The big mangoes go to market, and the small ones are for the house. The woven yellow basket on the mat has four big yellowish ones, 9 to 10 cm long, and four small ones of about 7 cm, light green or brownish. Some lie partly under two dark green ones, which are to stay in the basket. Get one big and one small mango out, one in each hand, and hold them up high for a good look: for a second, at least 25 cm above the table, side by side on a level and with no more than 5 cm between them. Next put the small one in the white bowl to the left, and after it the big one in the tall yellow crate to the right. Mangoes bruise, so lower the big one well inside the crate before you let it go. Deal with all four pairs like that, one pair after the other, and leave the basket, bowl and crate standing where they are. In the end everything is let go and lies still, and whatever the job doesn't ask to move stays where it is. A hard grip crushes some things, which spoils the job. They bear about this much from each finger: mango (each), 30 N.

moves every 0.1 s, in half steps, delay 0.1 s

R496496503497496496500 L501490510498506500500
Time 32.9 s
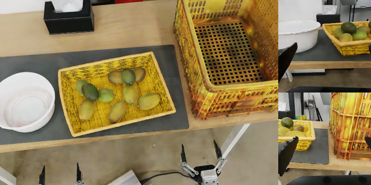C563 R547721317487494599599493512102e571726153 L438725298488504599599504512101e455723135

R491494509493490491500 L502482518496510501500
R486480518490480481500e611504547 L500464532495516505500e395518529
R480474526485474474500e640504573 L501458540493524505500e365518543
R472464531484468468500 L501448551493530509500
R469462534482464465500 L501446557491532511500
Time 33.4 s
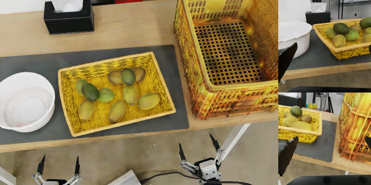C563 R543721321472510595594482530102e589726164 L440720305503511599600505496101e436726142

R473462537485466464500 L498448562490532515500
R477464537486468466500 L496454564489534519500
R477472533488472472500 L494464562487534521500e356470614
R483478534489476474500 L490472561489530523500e359446609
R480486530489476474500e653322639 L492482558489528523500
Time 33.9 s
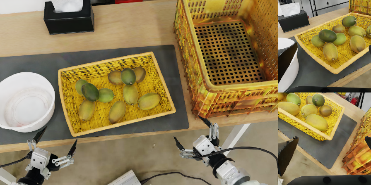C563 R535715329452536580573466559102e616721197 L441710320532525592592517464101e405726168

R488498527490478470500 L497488554487528522500
R489498523491482479500 L495490550489526523500e407414591
R489498521492486483500e531402573 L492492547491524523500e419408582
R492498517494488485500e520414563 L492500543491524523500
R494496517496488485500 L494500544491522521500
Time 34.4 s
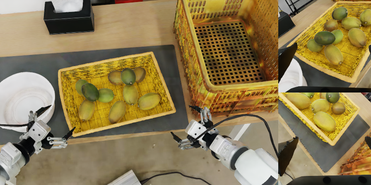C563 R531714334447552567554460574102e637687223 L442708332547542578574529440101e381707192

R490498515494488487500 L492500543491520523500
R492496517494490487500e499440550 L493500541493520523500e482446578
R494496517496490487495 L493500541493522523500e488450579
R494498517496490487495 L491504541493522525500
R492500517494488485494e490446547 L494504544493522525495
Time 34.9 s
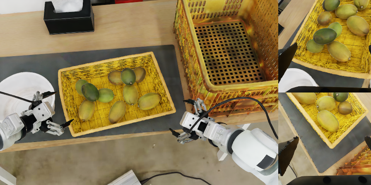C563 R528714337447562558541459581099e637674236 L442709341551559563552537423101e377695212

R490498517494488485500 L496506544493522525500
R491496521494488485500 L496508546492522527495
R489498521494486485500 L496512546492524531500
R486498526492484481500 L496512544492526531500
R482502528491482479500e458452571 L494514544494524531500
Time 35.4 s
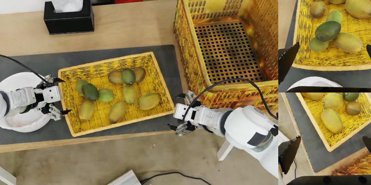C563 R524715340449573546525461589095e632663249 L442713351546576546522541411096e382686235

R481500536491478475494 L494518546494524531500e533440575
R479504540488476472494 L497520542492526533500e537434573
R472508547486472466491 L491520541493524535495
R469510554485468462494 L493520541496524534495
R466514556485466460492 L495524538494522531495
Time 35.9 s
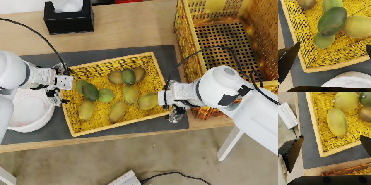C563 R517718347462589525492470595087e614651270 L441718361530590532487537408094e392673254

R470518561487468460494 L496522534494520529500e548446551
R472522557489472464493e352450565 L494518529497516526500e539446537
R477522553490474468500e357462548 L488512527499514522500
R491514541495484477500 L491510519498510516500
R494510529498492486500 L494510513498506512500
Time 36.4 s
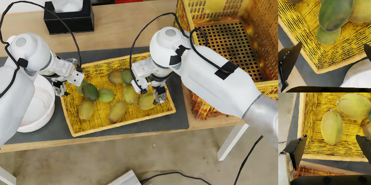C563 R508723358487599506457489590078e581639288 L441724368513596525464528411091e403663265

R500506516497496492500 L495504507499504508500e511476508
R501506506e482494502 Le504478503
R504504503e496492497 L496494503
R504498503 L499496504
hold
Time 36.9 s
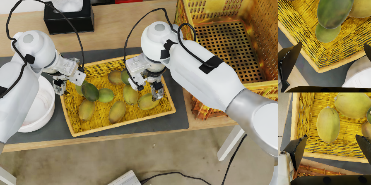C563 R508725361492600504454493589078e572638290 L441724369509597524461526412091e406660267

hold
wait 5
R500516500 L504514503
R500530502 L505528507
R502560500 L506560513
R502582500 L506582519
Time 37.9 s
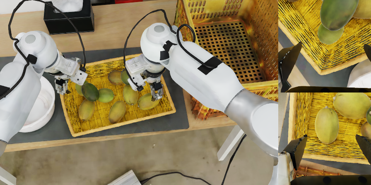C563 R507727362492600505454492589078e572640291 L442727371510596525460527412091e408661268

R502582498 L504584515e526518514
R502572498e491522505 L502572514e524512513
R502552500e494512503 L496550512500498502495
R506540501 L499538508498498500495
R502530500500500500494 L497530504498498500487
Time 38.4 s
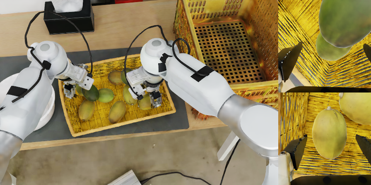C563 R507743362492600505454492589078e570646292 L444743375510596525460527412088e414666271

R502524498500500500494 L497524504500498500489
R502518498500500500487 L496518501500500500487
R502514498500500500487 L498514500498500500487
R503510496498500500487 L498508498500500502487
R503508496498500500487 L498506498500500502487
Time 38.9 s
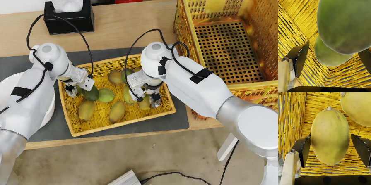C563 R507747362492600505454492588063e570648292 L444747377510596525461527412068e416667272

R502506498500500500487 L500506498500500500487
R500506498500500500487 L498506498498500500487
R500492498504500501494 L491496507498500500494
R500480498506502503494 L484486516500498500494
R498454498511502506494 L479474521502498500494
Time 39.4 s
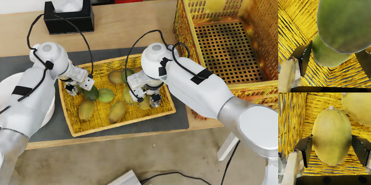C563 R508747362492599506454491589059e572647292 L443747377510597524460526412062e417667272

R494432503517502508504 L479464523502498500504e521472511
R488412498519500511500 L485444522506498497500e498466502
R486404496521502513500 L481428520512496498500
R480392495520502517500 L493396507519494492500
R477386493520502517500 L513370494524494487500
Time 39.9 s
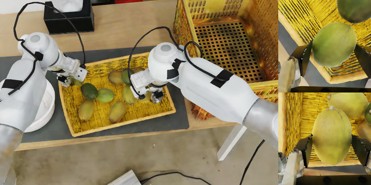C563 R507729362484596521459474587059e584638287 L438735382511595530464532412062e415661271

R471382492518504518500 L535356476523492481500
R465382489514504520500 L551360462519492478500
R461384489512506520500 L566370446513492476500
R457386490509506521500 L571378437508490471500
R455392488507504521500 L576390425502488470500
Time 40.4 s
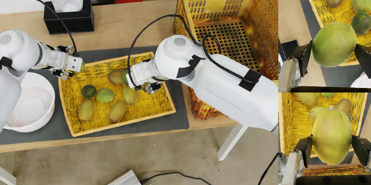C563 R499701360470589533469458585059e593630281 L447702373524586546482550415062e395654258

R461396491506506519500 L577396421498488469500
R465408491504506517500 L575406423498490469500
R469416494504504517500 L564412430498490471500
R476438497504502513500 L545438451500492482500
R486452500503502508500 L530456470501496490500
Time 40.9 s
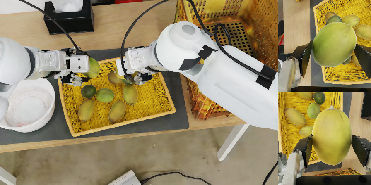C563 R490680357458583537479452585059e595627278 L464679356541578547506549413062e387652250

R494474499 L514480484
R498486502 L501490494
R498494502 L496496499
R498494502 L498496500
R498494500
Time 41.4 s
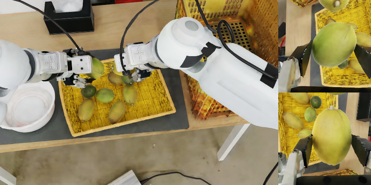C563 R489676357457582538481451585059e595626278 L467675353543577548509549413062e386652249

R498494500
R498494500
R500496500
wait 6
R517498506500502498500 L482508500
R537498511501504496500 L464514499
R570498521499506492500 L426532498496500503500
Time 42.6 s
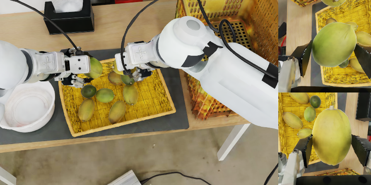C563 R491675358457582538482450585059e596625277 L465675353543576548509550414062e385652247

R593498526498508488500 L398546497493502505500
R605494532498510488500 L371554501493500507500
R605494532498508488500 L365558500493498507500
R607496532498510488500 L365562500493498505500
R609496532498510488500 L365566498493500507500
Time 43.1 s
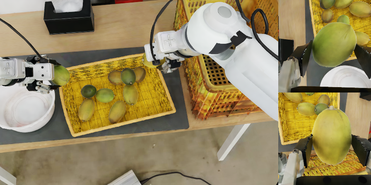C563 R514674364468586539482454587059e601623272 L437685352540580544504546412062e379655239

R607496532498508488500 L373582501491500507500e488506480
R607496532497510490500 L384594505493498505500e494508487
R607496530497510490500e506480483 L404616510493498505500
R609496530498510488500e502478484 L424630512493498505500
R611494531498510486500 L456646514494500503500
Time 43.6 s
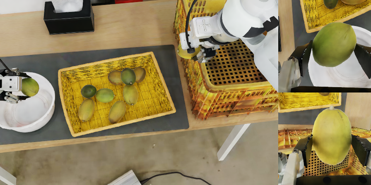C563 R540673371480590539484458589059e605620268 L409708353536584540501542409062e377658235

R609496530498510488500 L480648517496500503500
R609496530498510488500 L498632514
R611496531496510487500 L509614511
R609496530496510487500 L509580509
R607498530498512488500 L507558505
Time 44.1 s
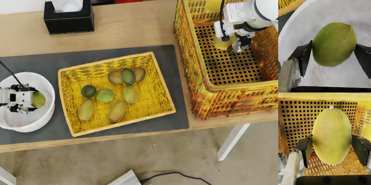C563 R567671378493592538486462591059e604619268 L406739357534586538501540409062e380668239

R607510528496510487500e483494510 L505538507
R608518526496510487500e478496513 L505536505
R606536524494512485500 L504526501498500502515
R598554519492510487500 L502514498498500502515
R579584510489508489500 L502508500500502500512
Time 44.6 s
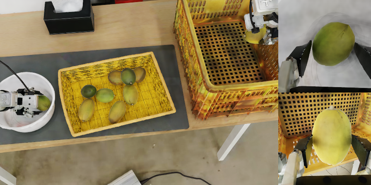C563 R593675385506594535489466593059e601619271 L407746358534586538501540408068e381671241

R568598507489508489500 L500506498e502512500
R547624498487504490500 L499488496
R534642490487504492500 L499470492
R524652485485504492500 L491426489498500500500
R522652485485502492500 L488394486496498501500
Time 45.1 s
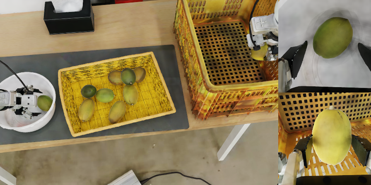C563 R605702386515595526492475596059e600630276 L406742357534587536500539408076e381670241

R518648484485502492500 L511386495498500502500
R520646484487504492500 L535400496496500499500
R518622488489504494500 L574438504492500501500
R516600486489502494500 L605468514490502501500
R513566494495502495500 L631498517488504502506
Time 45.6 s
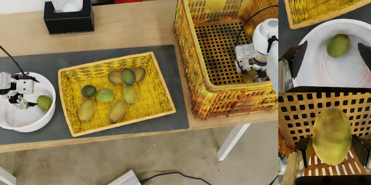C563 R609735384520597516493485599059e597644283 L415720356533589532502533406076e382662244

R509550493496502497500 L633512519488500502506
R509536495496500497500 L637516520488500502508
R507532495 L635516520488500502505
R504522497496500497520 L620514520488500502506
R504512497496502497520 L608512520490500501500
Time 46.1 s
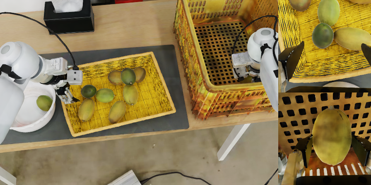C563 R611745383522597514493488599061e594650285 L451723361531593521502521402085e397661260

R503506496498500500515 L573508516494498501500e554484537
R501508494498500500505 L545506510494498501500e535480523
R501506494 L513502508
R501506496 L504500503
R501506496 L496500501
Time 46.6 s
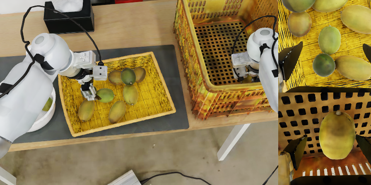C563 R611746383522597513493488599078e593651285 L465725364530594516503516401088e409658268

R503504496
R500502498
R500502498
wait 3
R496486501504498501500 L502516502
R489470505506498501500 L503530504
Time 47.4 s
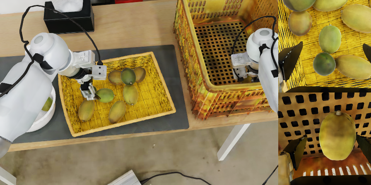C563 R611746383522597513493489599078e594650285 L465725364530594516503516401088e409659268

R478432511512496502500 L507558509
R469404518516494502500 L509576511
R461382521520492505500 L507576509
R457376521522492505500 L505564509
R455370520522492505500 L503546508
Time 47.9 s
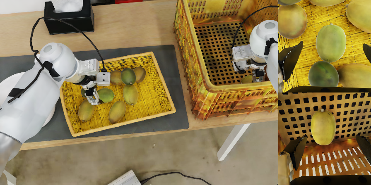C563 R605727385520595524490477597078e601638279 L467739366530594516503516401088e412665270

R453368522524490505500 L501538506
R451368522524490505500 L501526504502500500494e506500503
R451368520522492505500 L501522504502500500494e504498503
R440374512520490505500e514470474 L500512502500500500487
R431380505518488502500e513474476 L501506504500500500487
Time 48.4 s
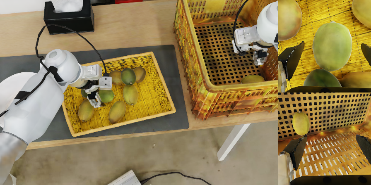C563 R594696389514590542484460590078e606626271 L467747367530594516503516401082e414667271

R408404492514486504500 L504506501500500500487
R394420480510484503500 L504504499500500500487
R383448467502480500500 L502504500500500500487
R376464460498480500500 L500502500500500500487
R375480455494480499500 L504490499500500500487
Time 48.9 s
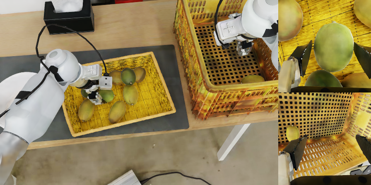C563 R570678384507587549473454585078e605619267 L467747368530594516503516401060e414667271

R375488453494480499500 L510478499500500500487
R377494454494482499500 L512464500500500500487
R377498452492480499500 L514454502500500498494
R377506452490478499500 L516446500502500498494
R379516454490478499500 L512442502502500498494e496462499
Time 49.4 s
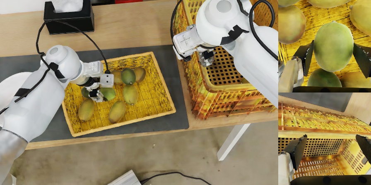C563 R539678372500591542459461583078e596615271 L469741367530594516503516401057e414664271

R383536454488476500500 L508414499502500498504e488450496
R387546457488474500500 L496394499504498501500
R394560460486474500500e446506527 L493372495508496497500
R396570462484474502500e444512531 L488366486511496493500
R413582470484474502500 L479366475513494492500
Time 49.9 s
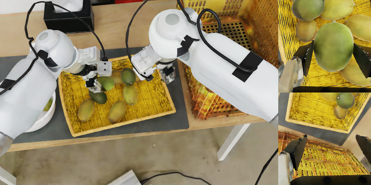C563 R509690360491595530441471575078e583616278 L469718366531593520506519402057e409653268

R419590475484474502500 L476370469513494492500
R422596476484474502500 L471374460517492490500
R426598478483474504500 L468378453520490488500
R438592482483478504500 L466394451519492490500e431466422
R445584487485480504500 L474406454517494492500e445468428
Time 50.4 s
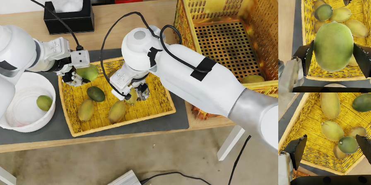C563 R489714353485598512424481562078e570626287 L460687357537586535517531407057e392645253

R459558493490486503500 L478436467511496495500
R472536496494492501500 L486458480509496495500
R486512502 L495478491
R496500503 L501488496
R497496504 L504492499
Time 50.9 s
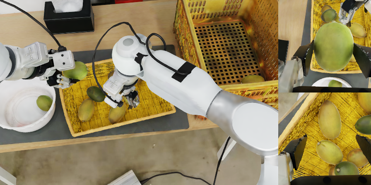C563 R482726351483599503419484556078e563634290 L455676351539582543522537410057e384641243

R498496502 L502492500
R498496502 L500492500
R498496502 L502492500
R498496502 L500494500
R498496502
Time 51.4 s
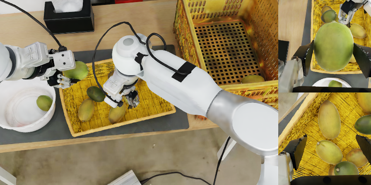C563 R482726351483598503419484556078e563635291 L456675351539581543522538410057e384641243

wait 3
R498510502500494502500
R496522503498488502500
R494556503496480503507
R489582505495474505507 Le503482496
R492584501494484501505 Le503478494
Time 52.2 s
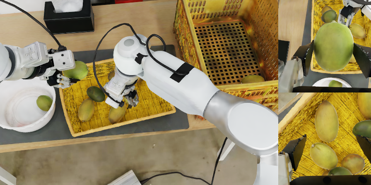C563 R480731352480598500413482546082e561638292 L456675351539581543522538410057e383641243

R494572501496494499500 L496502501
R492552501
R498542500e495536505
R498532500498500500494e497532504
R495524495498500502494 Le503476494
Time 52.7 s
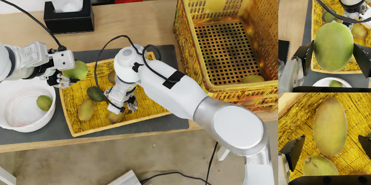C563 R478745353480598498411482541084e558648294 L455675351539581543522538410057e384639242

R498516498500500500487 Le505474495
R496512497500500500487
R499510496498500500487
R501508496498500498487
R502506498498500498487
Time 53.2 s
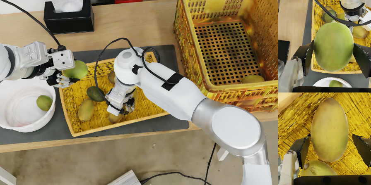C563 R478748353479598497411482541066e557650294 L455675351539581544522538410057e384636241

R501506496500500500487
R500490498504502503487
R502472498508502503487
R502434500515506506494 L504500501
R499404504521510511494e574460488 L508500501e506482501
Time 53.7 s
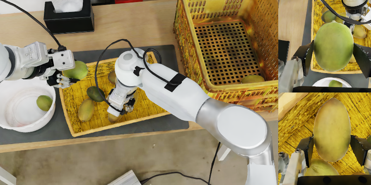C563 R478745352478597502412479543055e562647293 L455675351539581544522538410057e384635241

R500374502524512515494e585458479 L510500501e508478501
R496358497524516519504 L508500501
R502348502519520521500 L514500502
R507348505516524520500 L518500502
R515350510511528522500 L518500502
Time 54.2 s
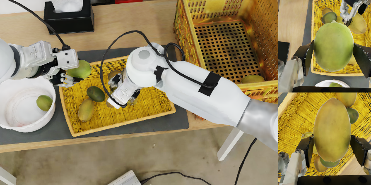C563 R481713355467591524425459552055e581636287 L458675351539581544522538410057e385633241

R515350510507528525500e552484475 L516500502
R519362513503528523500e543494479 L514500502e510480503
R515374512501526522500 L512502502e510476501
R509408507502516516500 L504500503
R507434509503510510500 L504500501
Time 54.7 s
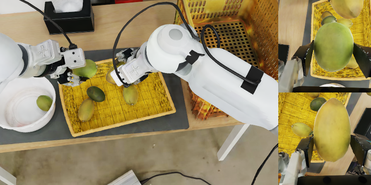C563 R485681357458583536448446566055e591631282 L462675352539581544522538410057e387630243

R503470504501506504500
R502484502
R500492500
R500492502
R500492502
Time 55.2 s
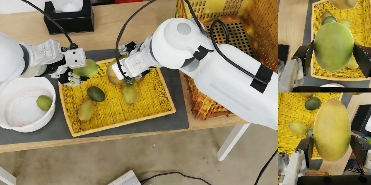C563 R486676358457582538452444568055e593629280 L462675352539581544522538410057e387630243

R498492502
R498494502
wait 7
R518500504498502500500 L484508502
R535498511 L465518504500498502500
R564496518496504497500 L424538508497494504500
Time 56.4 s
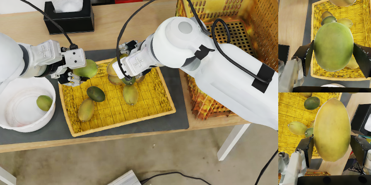C563 R488675359457582538453444568055e594629280 L461675352539581544522538410057e387630242

R583498525495506495500 L398554509497494506500
R591498528497508496500 L375564512497492506500
R591498528496508497500 L369568511497492506500
R589498526494508497500 L365570513497490508500
R589498528495508495500 L365570511497490508500
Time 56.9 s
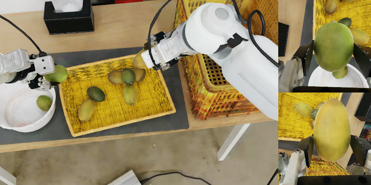C563 R508674364461584537455448572055e601630276 L434689355532583545524539411057e381635237

R589496528495508495500 L373576512497490506500
R591496526495508495500 L375586514497490506500
R593498526495508495500 L389602516497490506500e491552505
R591498526494508497500 L399612517497490506500e494558511
R589498528496508497500 L427628519497492504500
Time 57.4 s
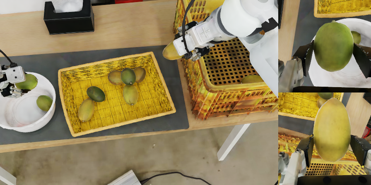C563 R530672371467588535457453577055e605629273 L404710359523586546528539413057e378644236

R591498528497508496500e506484487 L443636523497494504500
R591498526495508495500e501480490 L469626518
R595496527495508495500 L478612515498496502500
R591498526494508497500 L489578511
R589502526494508497500 L497556504e507534511
